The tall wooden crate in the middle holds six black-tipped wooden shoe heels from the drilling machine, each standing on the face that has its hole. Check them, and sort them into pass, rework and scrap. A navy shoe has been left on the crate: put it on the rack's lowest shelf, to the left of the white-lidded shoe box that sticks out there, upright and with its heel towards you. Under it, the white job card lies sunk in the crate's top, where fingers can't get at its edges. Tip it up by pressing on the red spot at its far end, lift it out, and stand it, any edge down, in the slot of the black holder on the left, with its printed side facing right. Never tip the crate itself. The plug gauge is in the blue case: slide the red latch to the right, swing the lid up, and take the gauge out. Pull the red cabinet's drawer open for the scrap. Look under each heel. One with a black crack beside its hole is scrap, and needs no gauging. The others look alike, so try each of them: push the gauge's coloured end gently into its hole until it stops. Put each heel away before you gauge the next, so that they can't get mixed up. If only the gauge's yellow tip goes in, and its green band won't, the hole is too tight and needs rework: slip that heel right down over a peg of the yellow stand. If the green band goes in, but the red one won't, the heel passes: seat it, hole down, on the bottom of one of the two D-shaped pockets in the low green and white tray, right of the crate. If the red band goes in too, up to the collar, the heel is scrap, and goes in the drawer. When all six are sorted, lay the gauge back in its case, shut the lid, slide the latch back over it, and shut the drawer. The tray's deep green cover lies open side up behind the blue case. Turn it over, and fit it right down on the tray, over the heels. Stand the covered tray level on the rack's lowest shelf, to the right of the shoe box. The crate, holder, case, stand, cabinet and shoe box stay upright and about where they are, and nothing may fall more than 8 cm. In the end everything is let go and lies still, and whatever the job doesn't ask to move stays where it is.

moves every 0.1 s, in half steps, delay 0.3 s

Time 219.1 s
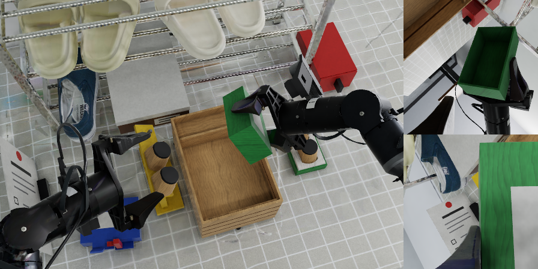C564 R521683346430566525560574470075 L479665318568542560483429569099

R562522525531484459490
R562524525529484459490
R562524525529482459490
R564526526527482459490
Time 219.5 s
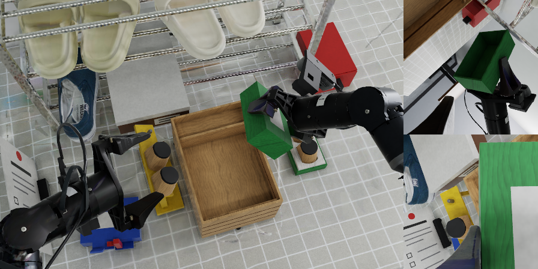C564 R531687351442575531576564488075 L479665318568542560483429569099

R564532528525482458490
R566536528525484458490
R565538530526484456490
R565542530526484456490
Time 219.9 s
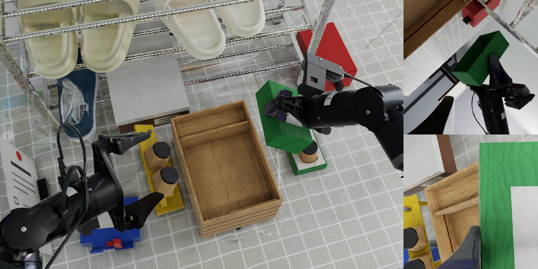C564 R540691355456582537589546504075 L479665318568542560483429569099

R565544530524482456490
R565548532524482456490
R555560528520484461490
R546572524517488467490
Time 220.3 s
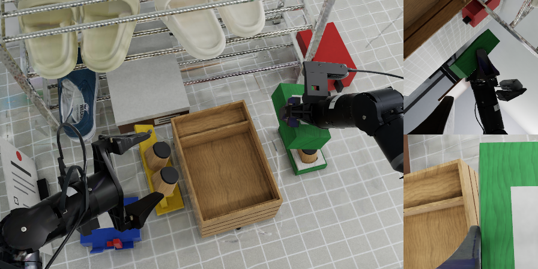C564 R549697358470585543595526515075 L479665318568542560483429569099

R535568520513490476490
R521576515507492485490
R510582510506494491490
R505578507503496495490
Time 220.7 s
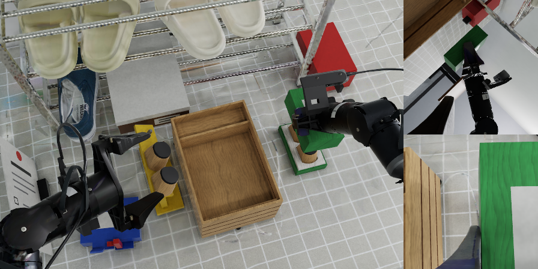C564 R557706362483585549597505524075 L479665318568542560483429569099

R504572509498498500490
R504560509495500503490
R506552509495500505490
R503540505496500507490
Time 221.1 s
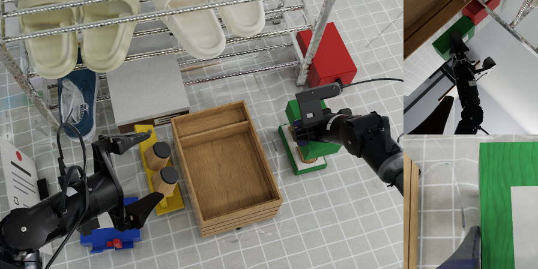C564 R559718363486585550596500527075 L479665318568542560483429569099

R504534503494500507490
R504530503494500507490
R504530503495500505490
R503528505495500505490
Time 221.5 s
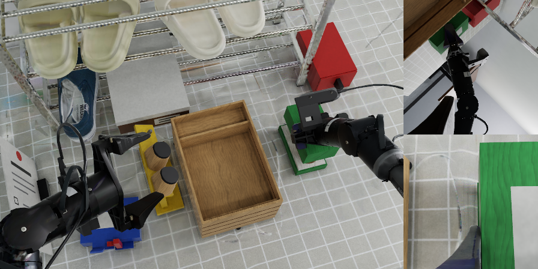C564 R560726364483586548596503527075 L479665318568542560483429569099

R504526503495500505490
R504526503495502505490
R504524503495502505490
R502518502
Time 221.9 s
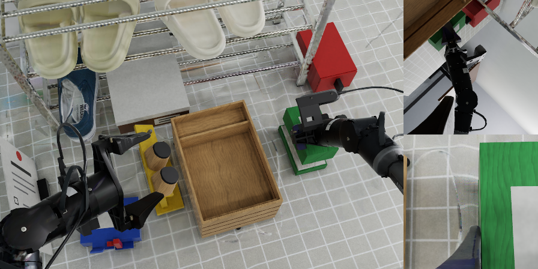C564 R560729365481587545596507527075 L479665318568542560483429569099

R502512502
R502506502
R502504502
R502504502
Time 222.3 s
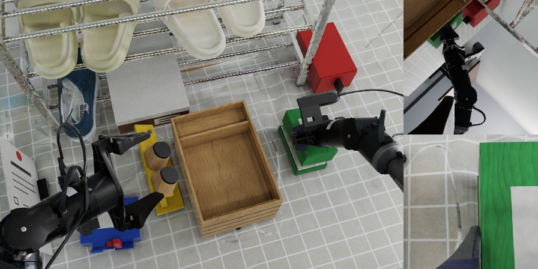C564 R560732365480588543596509526075 L479665318568542560483429569099

hold
hold
hold
hold
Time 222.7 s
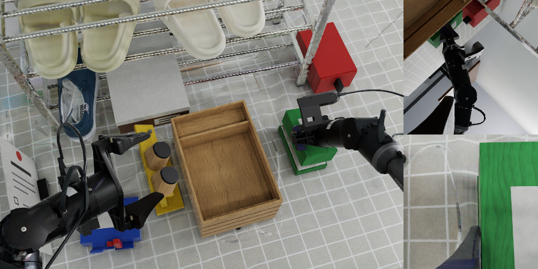C564 R560732365479588543596510526075 L479665318568542560483429569099

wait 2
R500508500
R498512502502498500490
R497516504
R498518502
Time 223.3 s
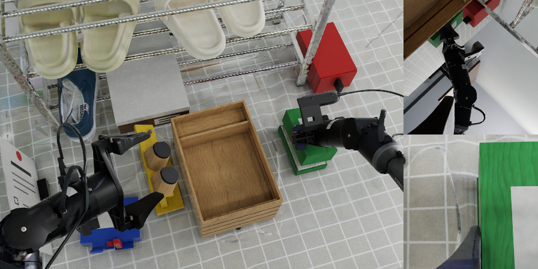C564 R561732365479588543596510526075 L479665318568542560483429569099

R496512497
R493506492
R492502490
R488498487
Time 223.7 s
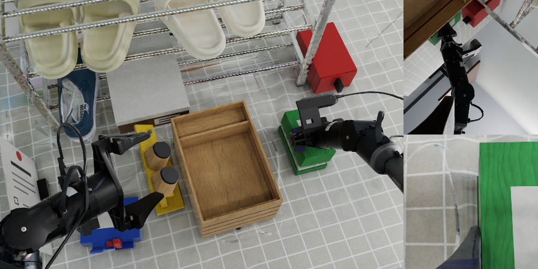C564 R560735365479588543596510527075 L479665318568542560483429569099

R490498490503498496490
R492500490505498495490
R494502491508498491490
R494504491510498490490
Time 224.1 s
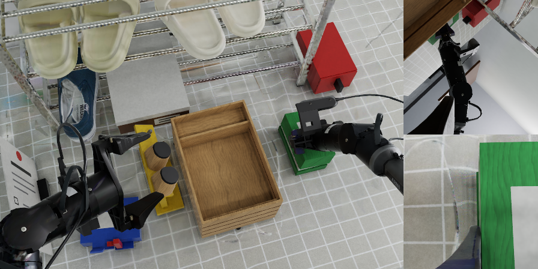C564 R560736365479587544596510526075 L479665318568542560483429569099

R493506492510498490490
R495506493510498492490
R495506495508498493490
R497506495506498493490
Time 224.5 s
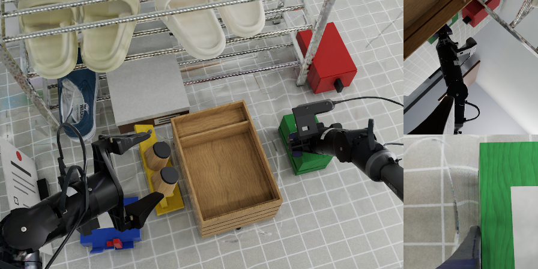C564 R560737364483586549596504527075 L479665318568542560483429569099

R497504495
R499502496
R497502495
R497502495
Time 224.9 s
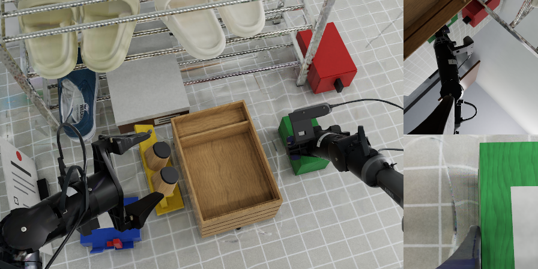C564 R559738364486584552596499528075 L479665318568542560483429569099

R497502495
R496502497
hold
hold
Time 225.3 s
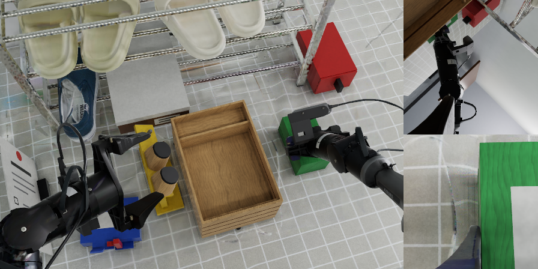C564 R559738364486584552596499527075 L479665318568542560483429569099

hold
hold
hold
hold
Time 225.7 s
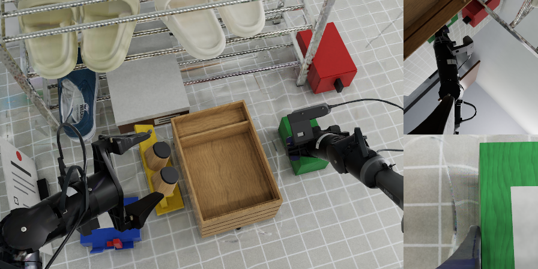C564 R559737364486584552596498528075 L479665318568542560483429569099

R500502498498500500521
R500502498498500500521
R500502500500500500514
R502500500
hold
R502498502
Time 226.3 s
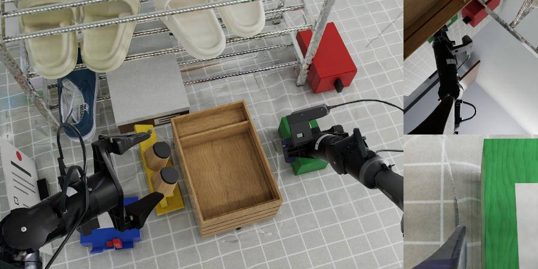C564 R559738363486584552596498528094 L479665318568542560483429569099

R501496504
R502502498509500506500
R504508493518500510500
R507514485532500511500
R508512483544502513500
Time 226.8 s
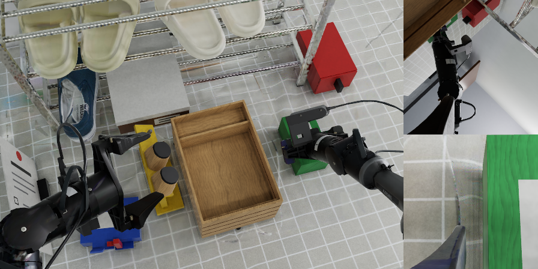C564 R559739363486584552596498529095 L479665318568542560483429569099

R508508483554504513500
R508506483556504514500
R506508483556502514500
R504510480554500515500
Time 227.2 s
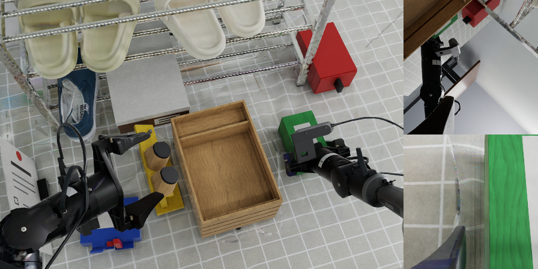C564 R560743359481575563596500529095 L479665318568542560483429569099

R501500488538498512500
R496490497523498509500
R493488503511498504500
R496494501
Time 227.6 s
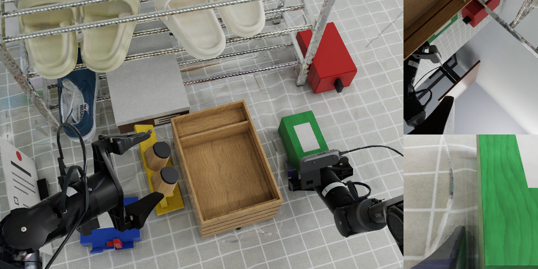C564 R562747355478551583596498527095 L479665318568542560483429569099

R496498499502498502460
R496498497500498502460
R496500497500500500460
R498500498500500500460
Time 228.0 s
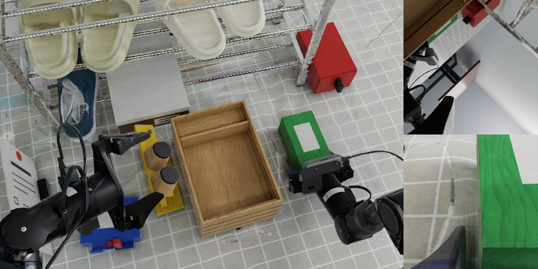C564 R562745356477547585596498527082 L479665318568542560483429569099

R500500498500500500460
R500500500500500500460
R502484500
R502470502
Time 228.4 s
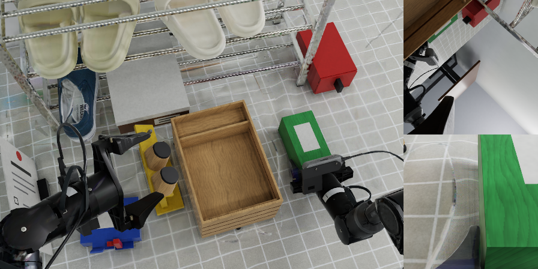C564 R562745355476547585596499527076 L479665318568542560483429569099

R499442506
R497414516
R484390538508496502490
R473376562512494502490
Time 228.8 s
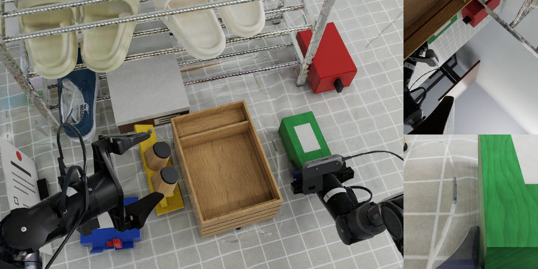C564 R562745354477549584596499528076 L479665318568542560483429569099

R460378584514492501490
R454384594512490501490
R461412588512492501490
R471436572512494501490
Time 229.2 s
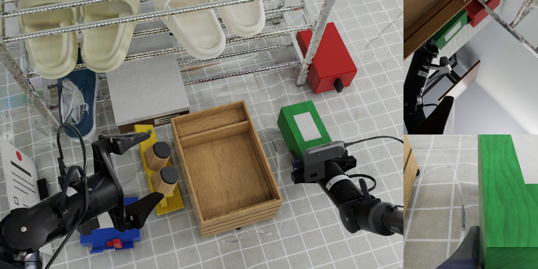C564 R558732360474552582595500530076 L479665318568542560483429569099

R482458556512498502490
R488468547510500502490
R491466543510500502490
R491460541512500502490
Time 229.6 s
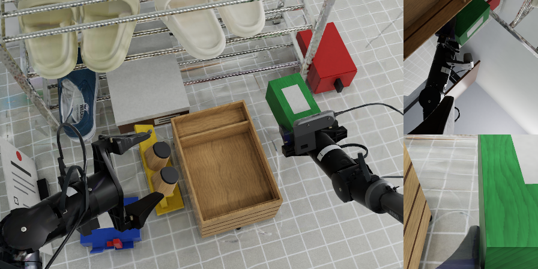C564 R553725369471551581594499534076 L479665318568542560483429569099

R492458539513500505490
R492458539513500505490
R492458539513502505490
R493458535514502503490
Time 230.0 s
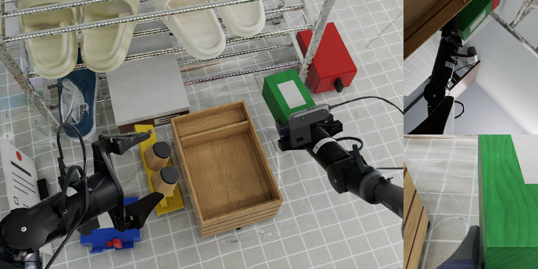C564 R551726373471553580594499534076 L479665318568542560483429569099

R496458530514502503490
R497458524513500505490
R495458522513500505490
R495458522513500505490
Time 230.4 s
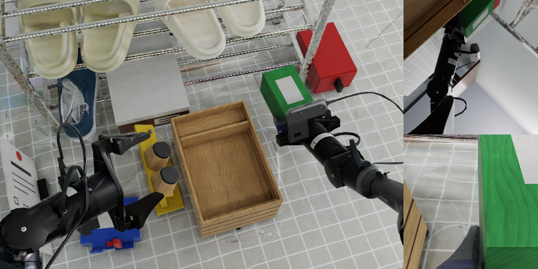C564 R551726376472552580594499534076 L479665318568542560483429569099

R497458522514500503490
R498462518511500504490
R499472512509500504490
R499480506506500501490
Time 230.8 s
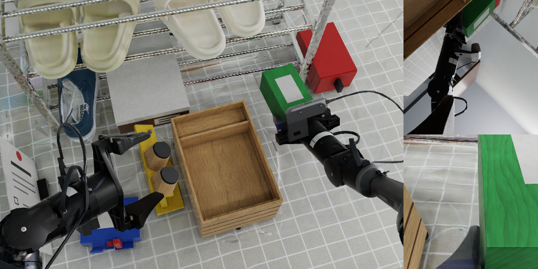C564 R550725376471551581594499534076 L479665318568542560483429569099

R499486504
R500490502
R500496500
hold
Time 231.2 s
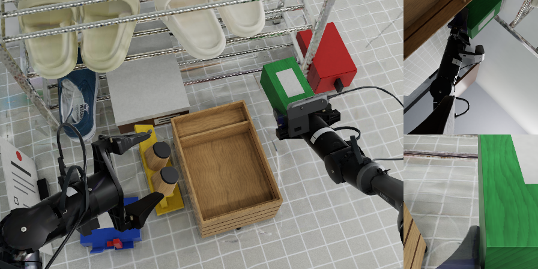C564 R550722378471548583594499534076 L479665318568542560483429569099

hold
hold
R494502517
R487502534
